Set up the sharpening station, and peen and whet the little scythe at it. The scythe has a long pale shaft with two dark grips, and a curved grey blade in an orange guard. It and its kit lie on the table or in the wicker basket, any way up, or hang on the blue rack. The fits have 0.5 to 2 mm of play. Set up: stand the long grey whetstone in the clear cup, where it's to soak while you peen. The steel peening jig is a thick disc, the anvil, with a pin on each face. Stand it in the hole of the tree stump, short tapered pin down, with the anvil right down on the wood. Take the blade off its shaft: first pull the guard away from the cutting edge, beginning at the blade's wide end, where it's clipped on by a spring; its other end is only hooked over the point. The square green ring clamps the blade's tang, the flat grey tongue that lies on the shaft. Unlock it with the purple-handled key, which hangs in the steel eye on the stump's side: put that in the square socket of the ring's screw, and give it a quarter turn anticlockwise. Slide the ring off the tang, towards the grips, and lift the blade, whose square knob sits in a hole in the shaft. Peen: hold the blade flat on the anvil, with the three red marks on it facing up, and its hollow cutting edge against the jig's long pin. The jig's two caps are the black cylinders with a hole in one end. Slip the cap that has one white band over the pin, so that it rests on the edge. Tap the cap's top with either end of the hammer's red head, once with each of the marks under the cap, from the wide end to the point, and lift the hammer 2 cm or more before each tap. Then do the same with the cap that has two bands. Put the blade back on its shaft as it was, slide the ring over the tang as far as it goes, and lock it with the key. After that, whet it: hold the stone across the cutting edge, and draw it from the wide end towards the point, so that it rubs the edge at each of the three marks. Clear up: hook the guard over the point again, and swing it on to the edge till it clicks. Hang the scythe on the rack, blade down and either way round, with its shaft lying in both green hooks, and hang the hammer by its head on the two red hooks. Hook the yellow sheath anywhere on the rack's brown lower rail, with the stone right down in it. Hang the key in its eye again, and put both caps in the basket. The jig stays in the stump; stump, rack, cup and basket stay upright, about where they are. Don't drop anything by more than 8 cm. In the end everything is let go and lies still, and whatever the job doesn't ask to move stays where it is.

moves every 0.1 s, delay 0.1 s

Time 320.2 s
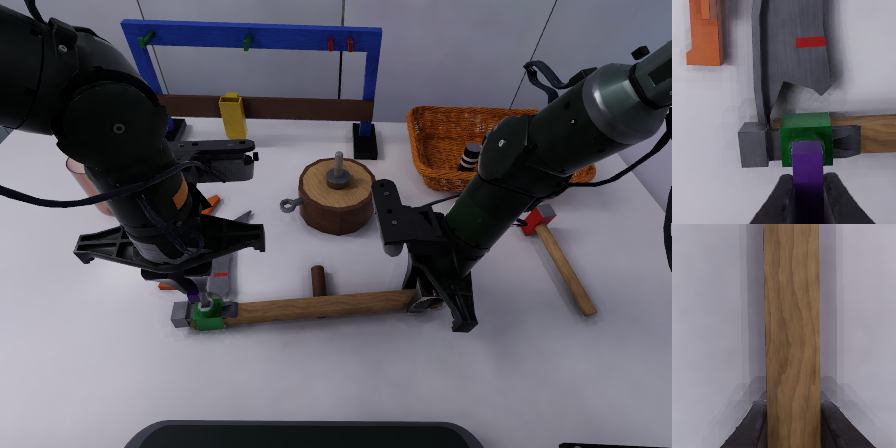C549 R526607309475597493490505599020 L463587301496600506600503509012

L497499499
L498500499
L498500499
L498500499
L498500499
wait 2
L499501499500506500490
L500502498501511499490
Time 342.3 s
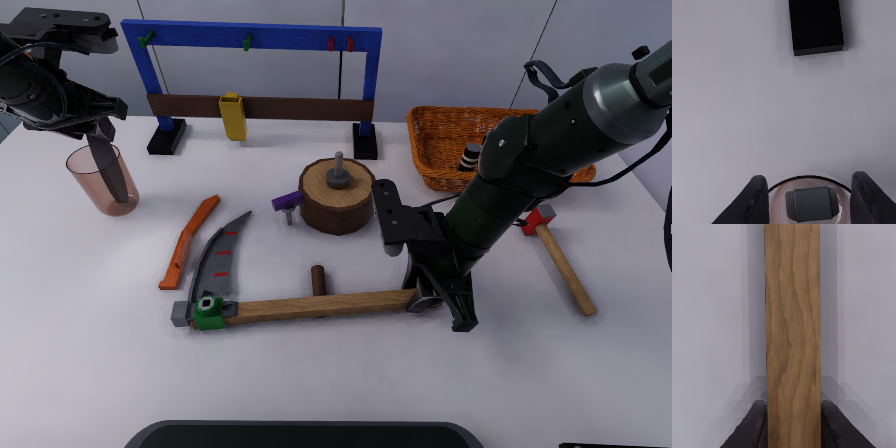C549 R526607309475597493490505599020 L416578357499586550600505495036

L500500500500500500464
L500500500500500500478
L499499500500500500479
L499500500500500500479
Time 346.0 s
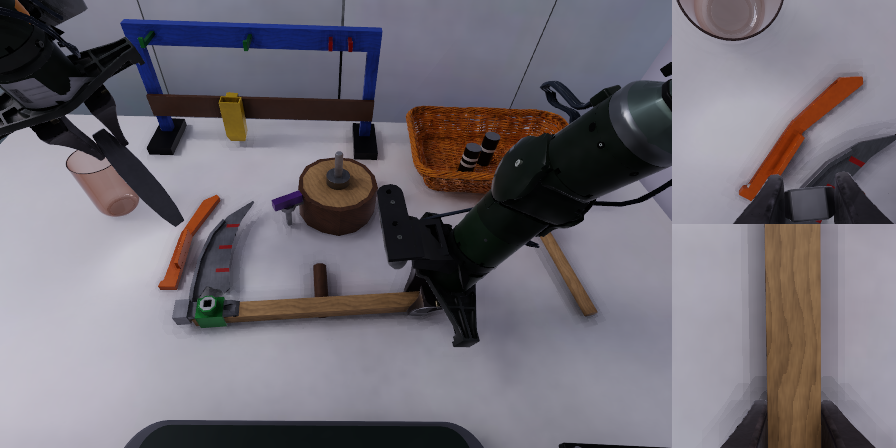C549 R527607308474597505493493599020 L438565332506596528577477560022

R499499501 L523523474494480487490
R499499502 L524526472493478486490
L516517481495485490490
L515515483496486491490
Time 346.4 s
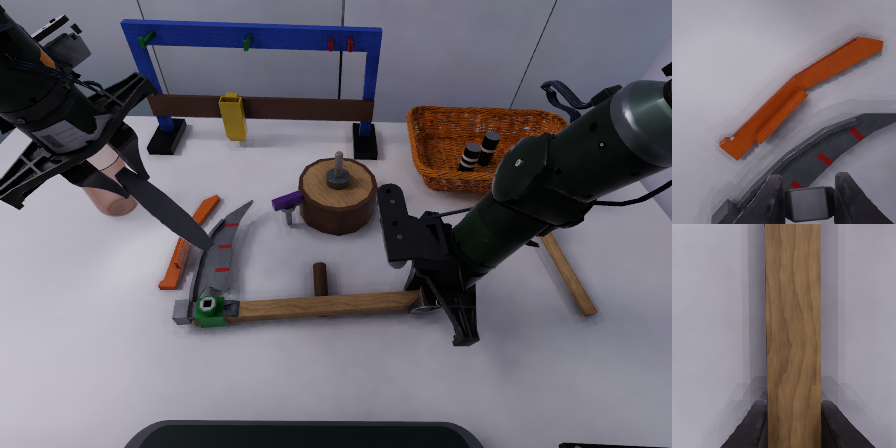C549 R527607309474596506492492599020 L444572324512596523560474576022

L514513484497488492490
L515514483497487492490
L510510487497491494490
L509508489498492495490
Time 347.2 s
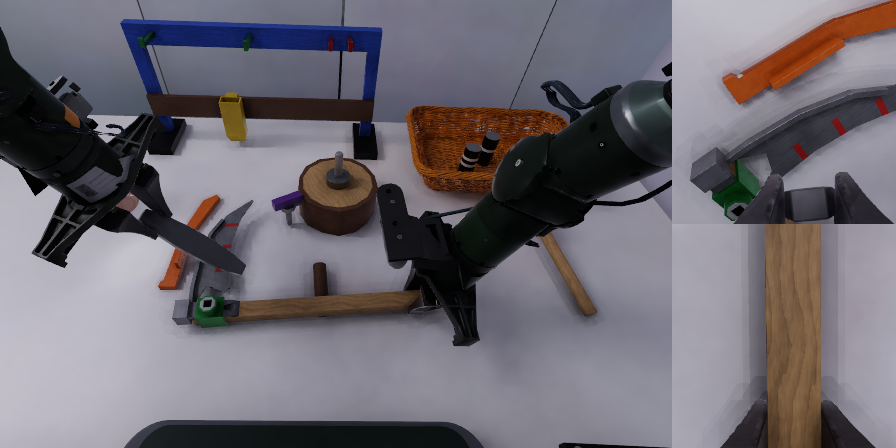C549 R527607309474596506492492599020 L451579316519596521539473588022

L506505492499495497490
L505505492498495497490
L505505492498495497490
L504504494499496497490
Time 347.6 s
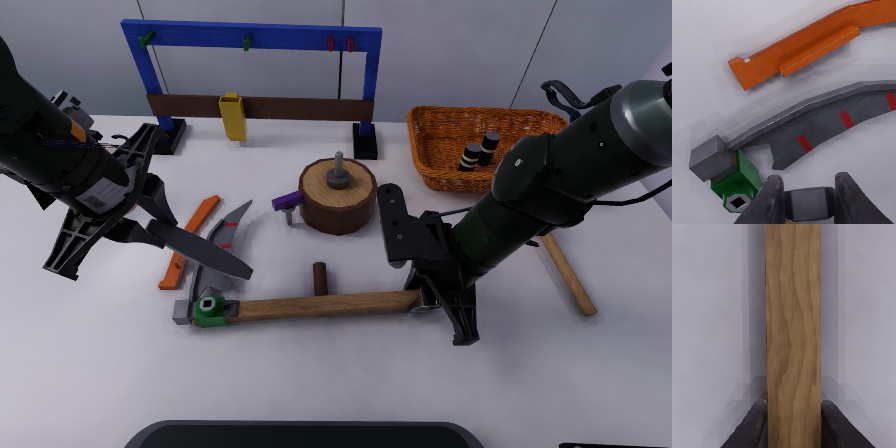C549 R527606309474596506492491599020 L453581315521596520534473590022

L502503496
L501501497
L501500497
L500500497
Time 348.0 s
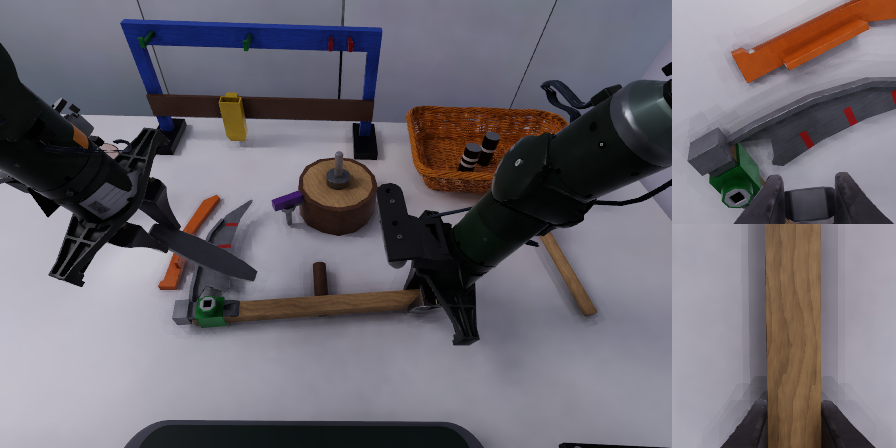C549 R527606309474596506492491599020 L453581314522595520531473591022

L500500497
hold
hold
hold
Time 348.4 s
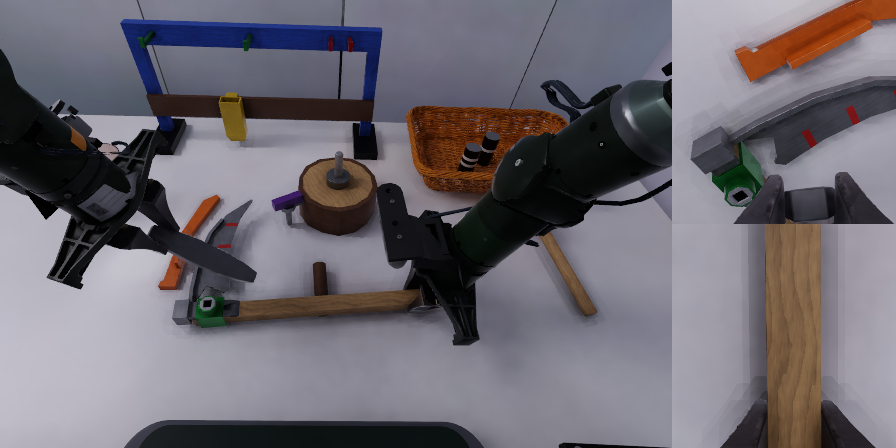C549 R527606309474596506491491599020 L453581313522595520531473591022

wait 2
L496505504499501500490
L494509506499502500490
L492512508499503500490
L491513507498503501490
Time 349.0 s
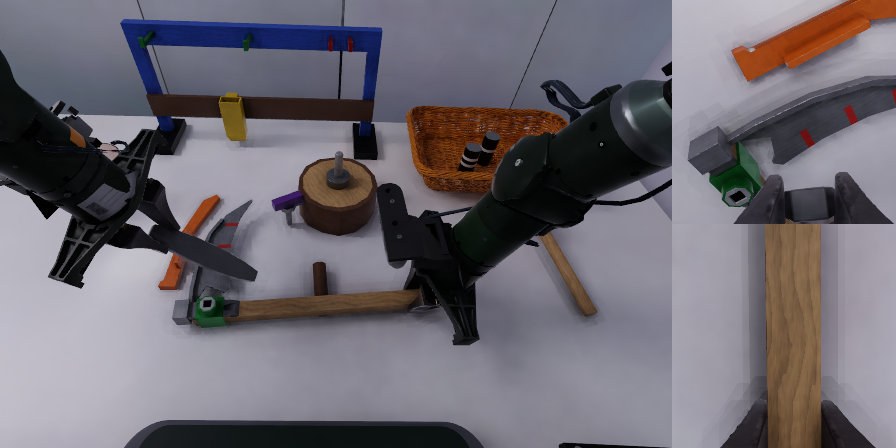C549 R527606309474596506491491599020 L453582314524595520531473591022

L491513505498502501490
L492512504
L493509503
L493509502
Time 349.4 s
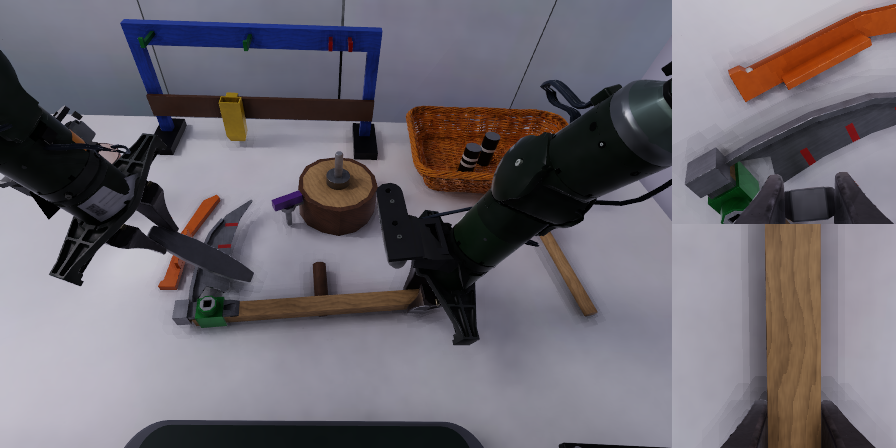C549 R527606309474596506491491599020 L451585316524595519532474591022

L492510501
L492510501
L494508500
L496506500
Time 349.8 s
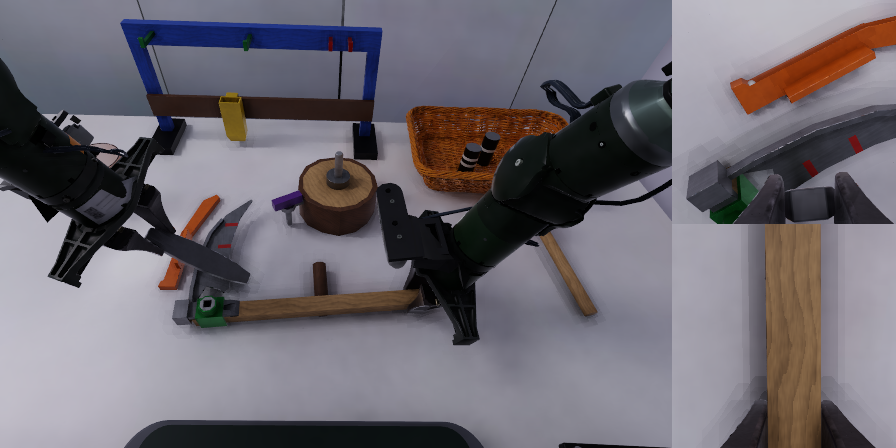C549 R527606309474596506491491599020 L450586316524595519532473591022

L497505500
L497505500
L497505500
L497504500
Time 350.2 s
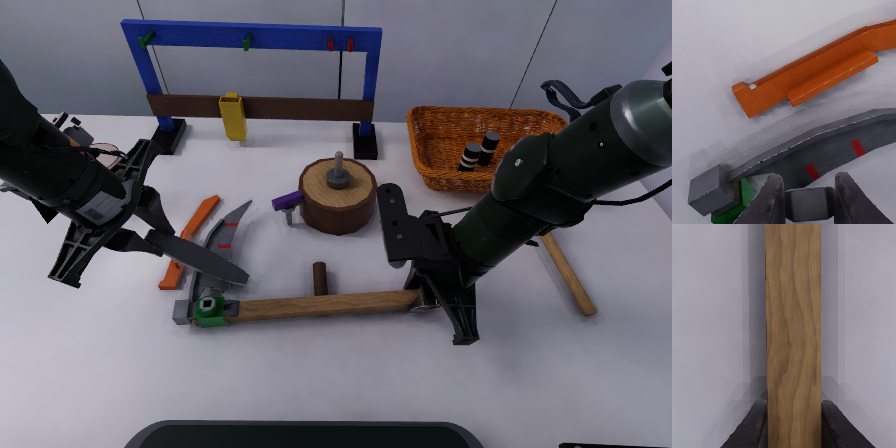C549 R527606309474596506491491599020 L450587316524595519533474591022

L498503500
L498502500
L498502499
L498501499
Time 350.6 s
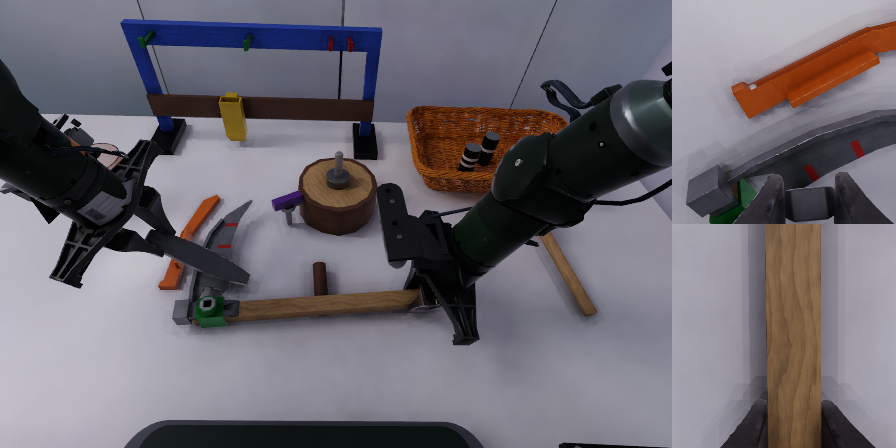C549 R527606309474596506491491599020 L450587316525595519532474591022

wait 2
L497501506
L496500512
L495499517
L495498519
L496497520
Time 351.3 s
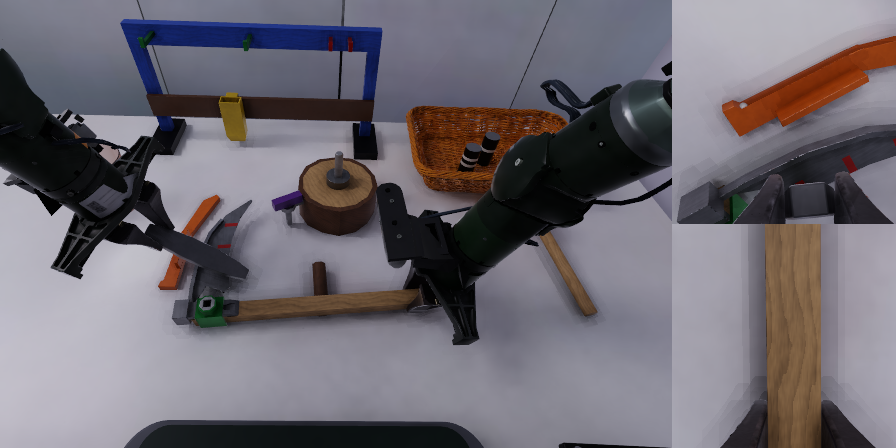C549 R527606309474596507491491599020 L448588320524596518533475591022

L498496521
L499496521
L500495521
L501495521
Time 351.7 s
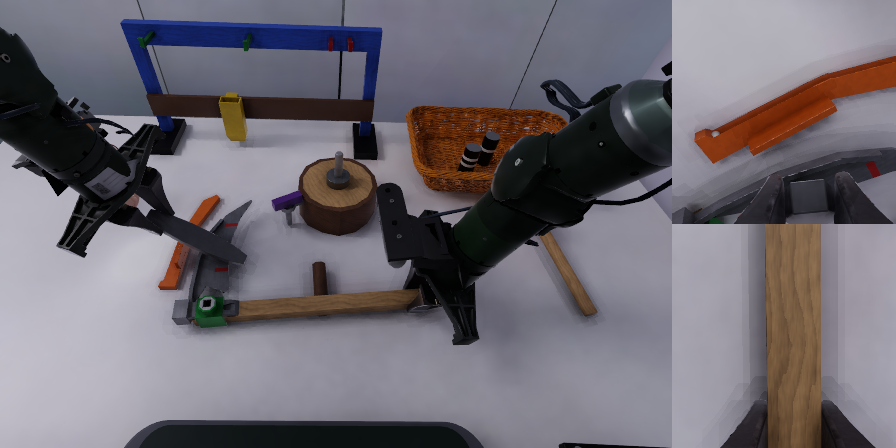C549 R527606309474596507491491599020 L446588326523596517534476591022

L502495522
L502494522
L503494522
L503494522
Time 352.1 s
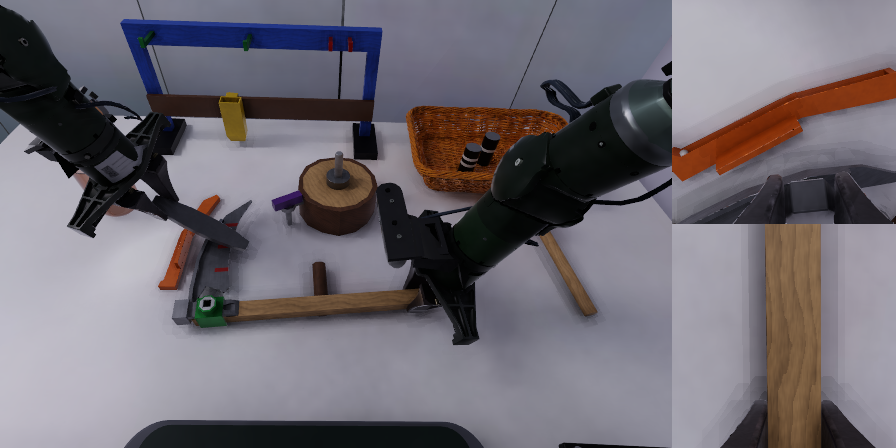C549 R527606309474596507491491599020 L446588333523596517534476591022

L504494522502499499490
L504494516
L505494515
L504494514
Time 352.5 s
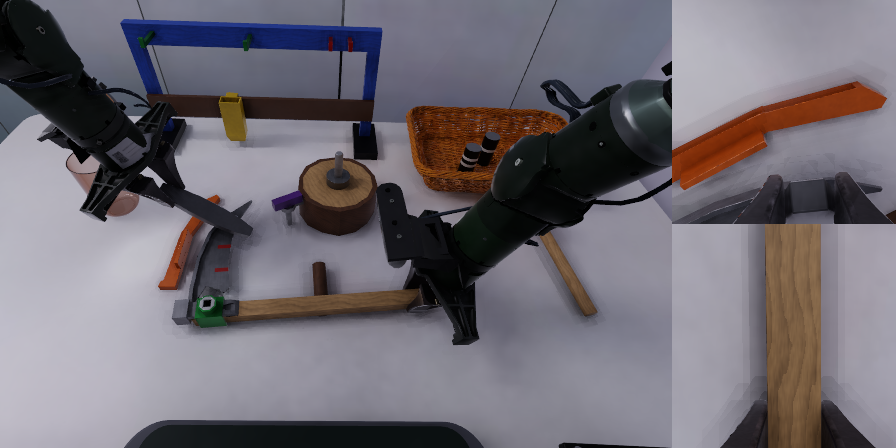C549 R527606309474596507491491599020 L446588338523596517534476591022

L504493515
L504494511
L503494510
L504494510
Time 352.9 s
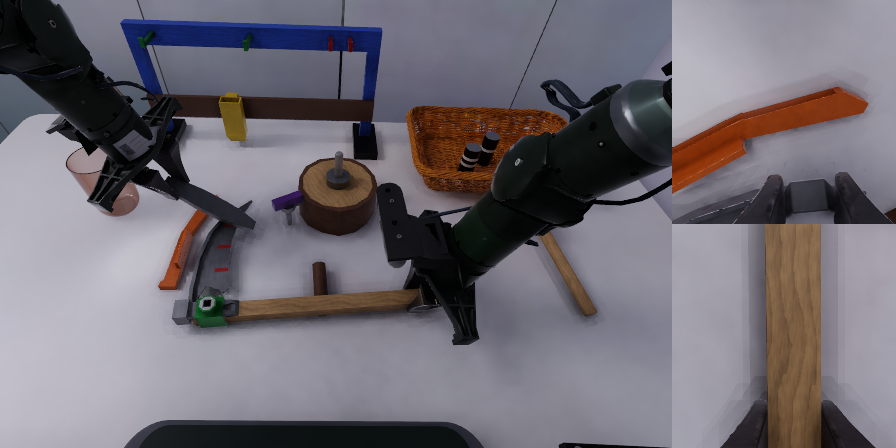C549 R527606309474596507491491599020 L447588341523596517535476591022

L504493512
L504493513
L504493511
L503494507
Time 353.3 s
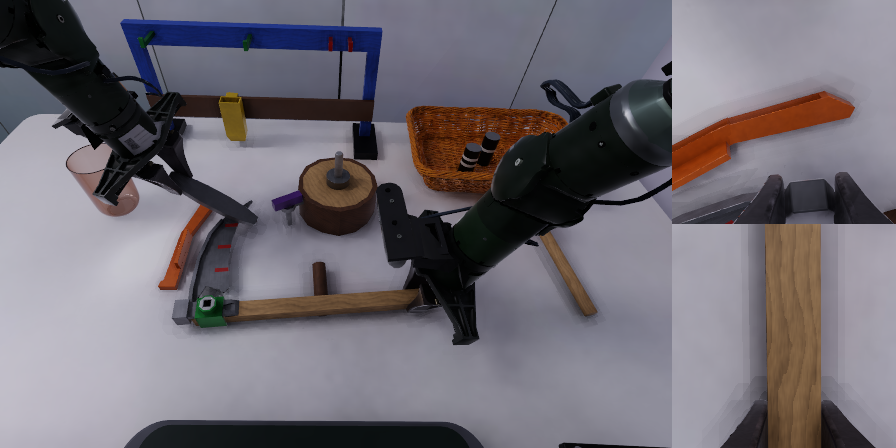C549 R527606309474596507491491599020 L448588344523596517535476590022

L503494504
L503494504
L503494504
L503494503
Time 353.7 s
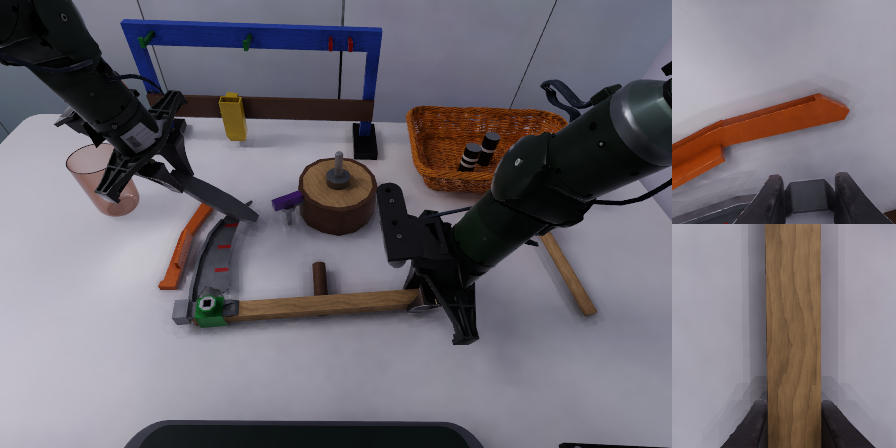C549 R527606309474596507491491599020 L448588345523596517535476591022

L502495502
L502496502
L502496502
L502496501
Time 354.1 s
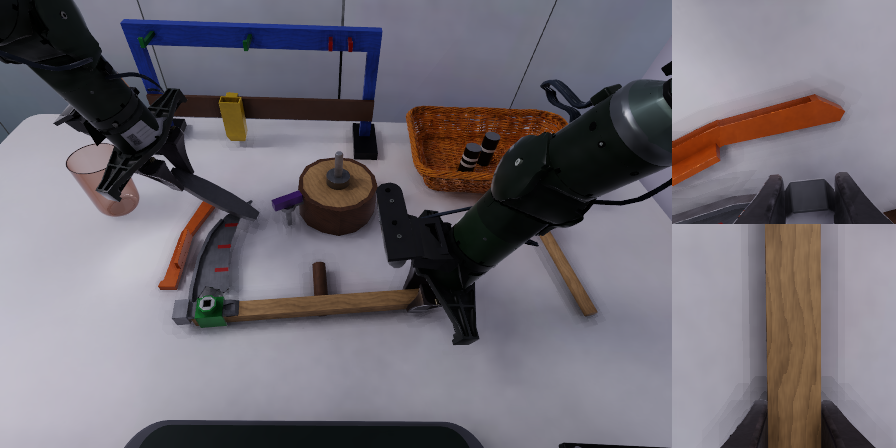C549 R527606309474596507491491599020 L448588346523596518533475591022

L501498500
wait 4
L503496487
L507494474
L507497462
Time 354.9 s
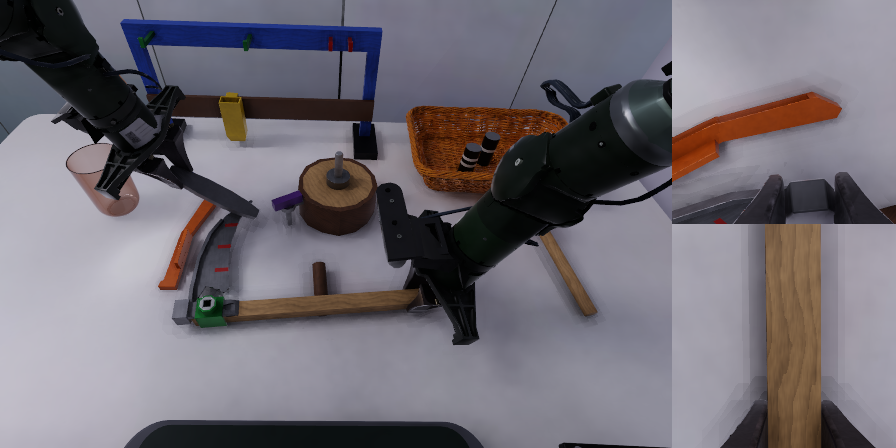C549 R527606309474596507491491599020 L448586344524595518533475591022

L507501456
L504503464
L504503464
L504503462
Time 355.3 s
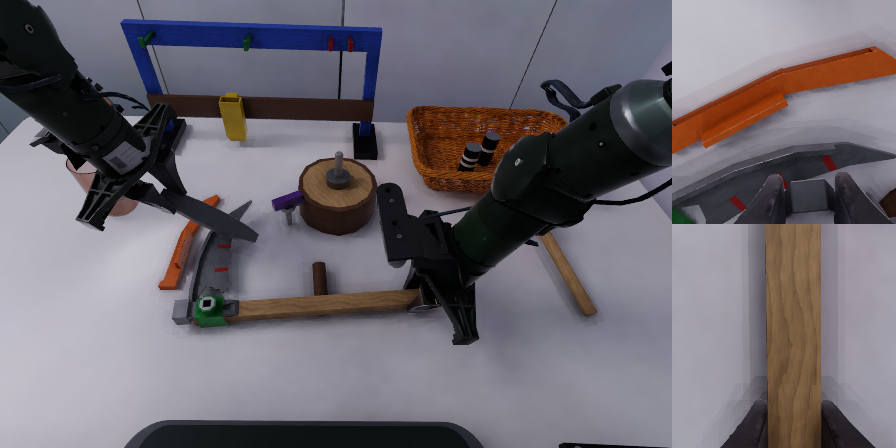C549 R527606309474596507491491599020 L449585331524596517532475591022

L503503466
L501506469500501500490
L498508472
L495511482
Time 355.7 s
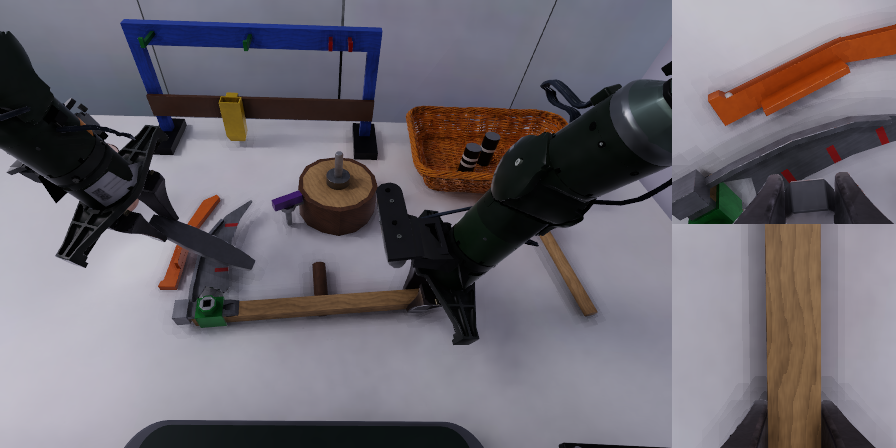C549 R527606309474596507491491599020 L449586320524596518532475591022

L493513492
L495510499
L497506501
L497506506
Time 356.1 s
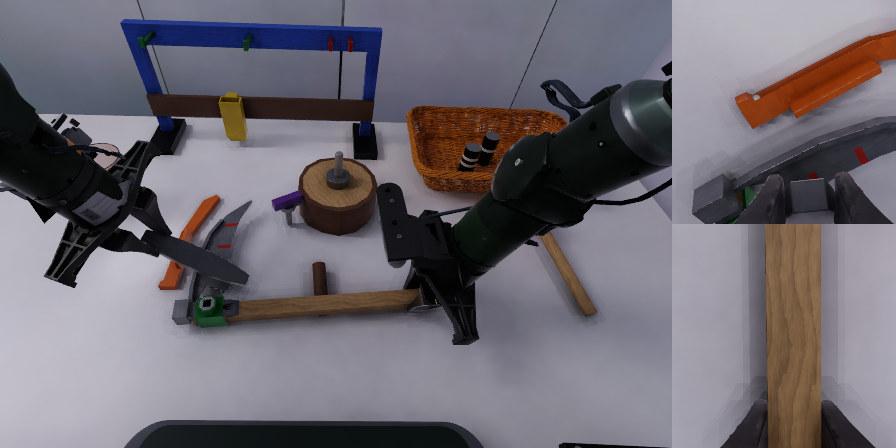C549 R527606309474596507491491599020 L448588317524595518534474591022

L495505511
L494505516
L495503519
L496503519
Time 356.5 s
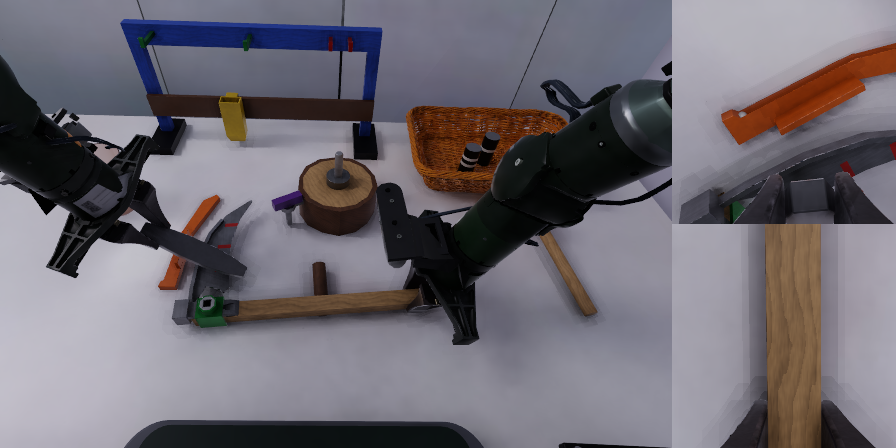C549 R527606309474596507491491599020 L447588321524595519533473591022

L497504518
L498504518
L498504518
L498504518
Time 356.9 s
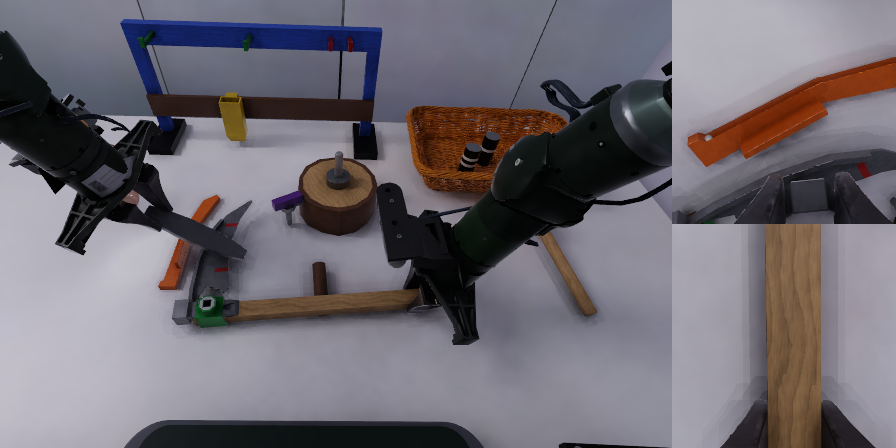C549 R527606309474596507491491599020 L446588328524595519533473590022

L498504518
L499504518
L500504518
L501504518
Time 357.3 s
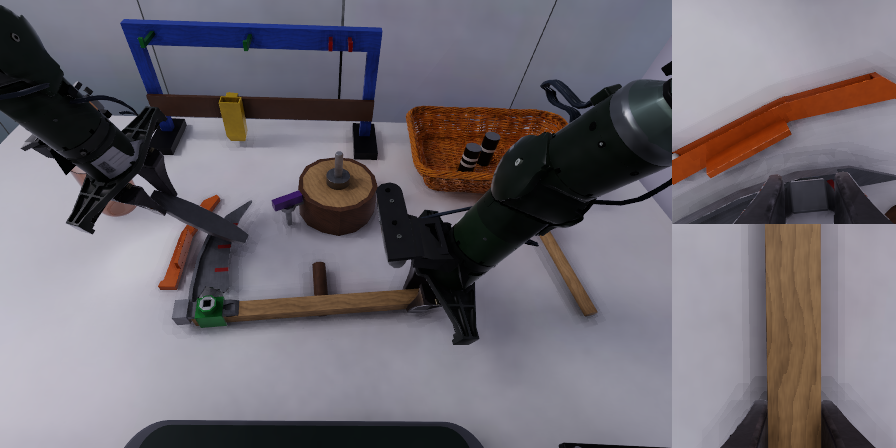C549 R527606309474596507491491599020 L445587334524595519533473591022

L501504517
L501504516
L501505514
L501505511
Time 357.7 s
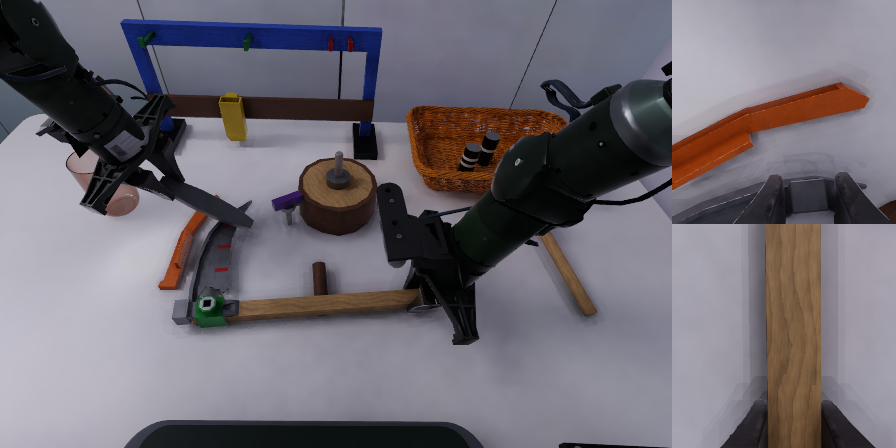C549 R527606309474596507491491599020 L446587340525595519533473590022

L500505506
L500505505
L500505506
L501505507
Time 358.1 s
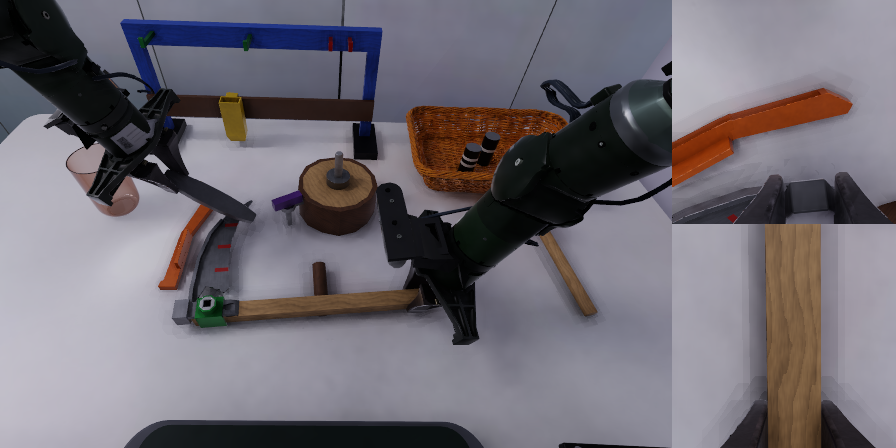C549 R527606309474596507491491599020 L447587343525595519534473590022

L501505508
L500506506
L500506503
L500506500
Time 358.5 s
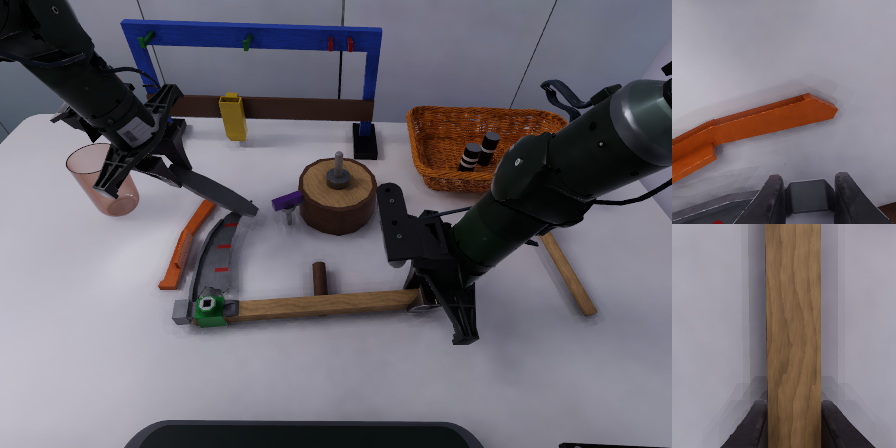C549 R527606309474596507491491599020 L447587346525595519533473590022

L499506499
L499505499
L499505499
L499505499
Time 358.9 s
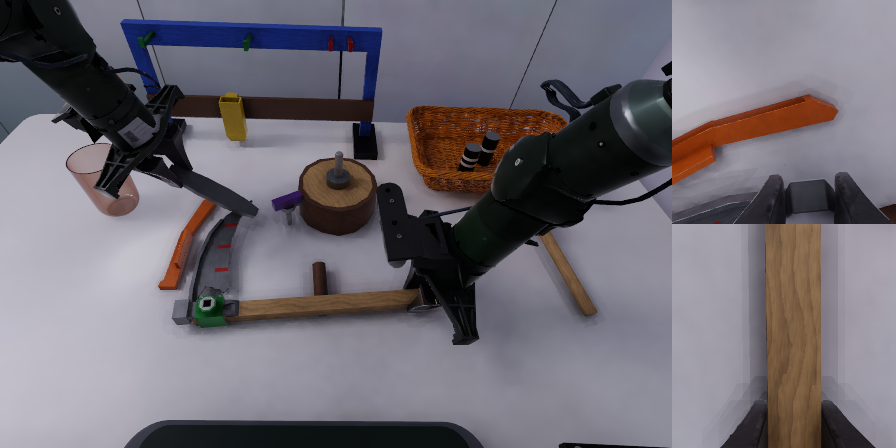C549 R527606309474596507491491599020 L447587346525595518534474591022

L500503500
hold
hold
hold
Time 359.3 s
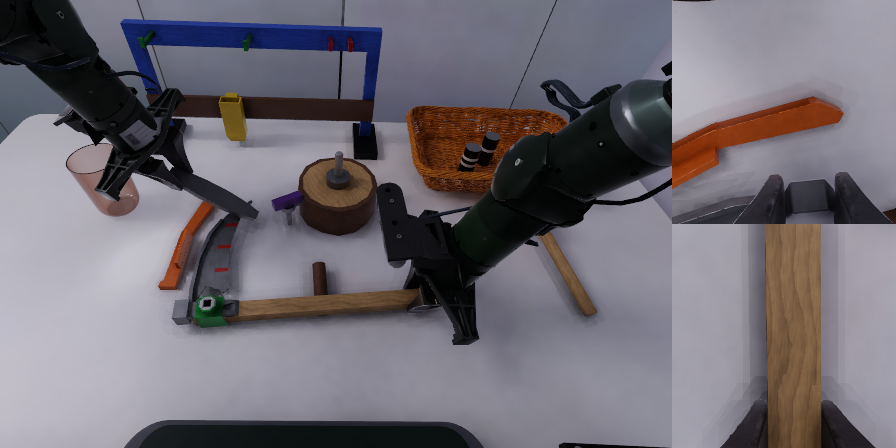C549 R527606309474596507491491599020 L447588346524595517533475591022

L502498500
L504496499
L503496499
L502497499
L503497500
L503497500
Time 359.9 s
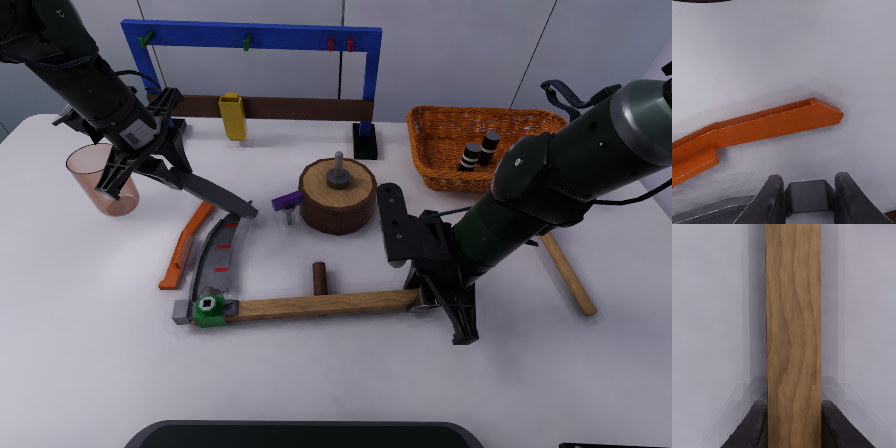C549 R527606309474596507491491599020 L447588346524596517532476591022

L503497500
L502497499
L502498499
L501498500
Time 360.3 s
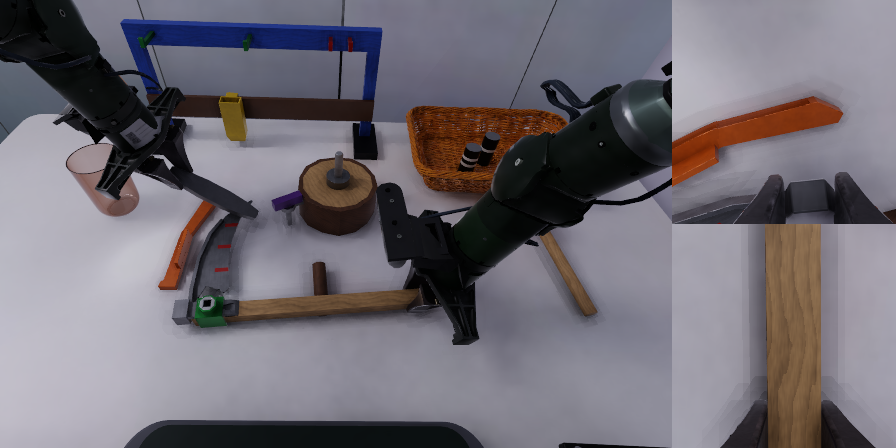C549 R527606309474596507491491599020 L447588346524596517533476591022

L501498500
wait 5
L502499487
L505497475
L505500462
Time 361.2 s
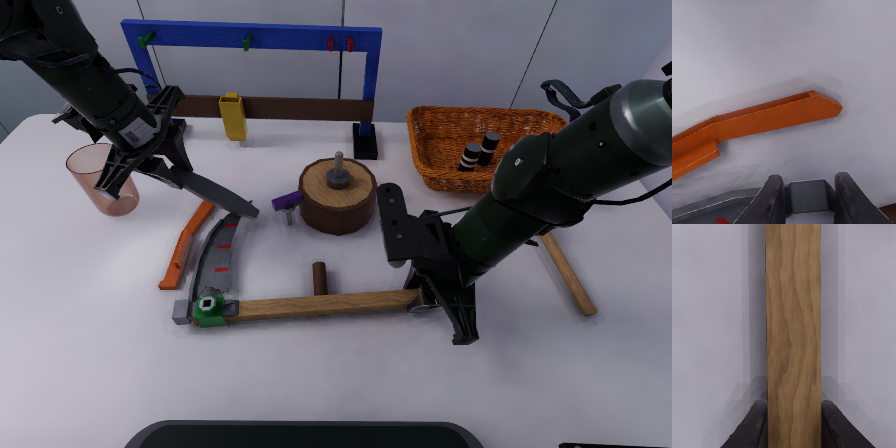C549 R527606309474596507491491599020 L448586344524595517534475591022

L503504458
L500505467
L500505468
L500504468
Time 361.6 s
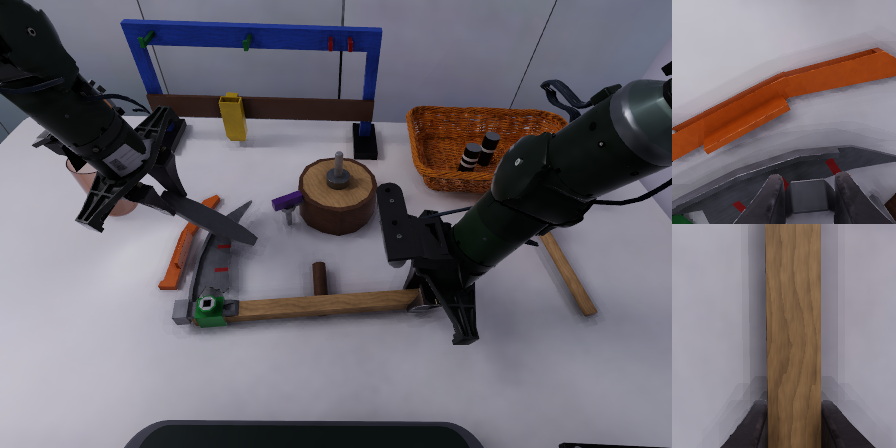C549 R527606309474596507491491599020 L449586331524596516534476591022

L500504469
L499505473
L499505478
L499505482
